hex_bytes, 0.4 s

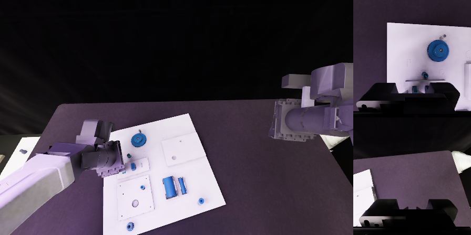R 280 396 216, 7 82 57, 99 -1 -11, 21. L -212 535 155, -2 94 34, 96 -8 28, 23. Camera 565, -2 81 58, 100 3 0

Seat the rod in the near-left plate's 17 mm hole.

800800800800800800B7A8228087797F4849802B01
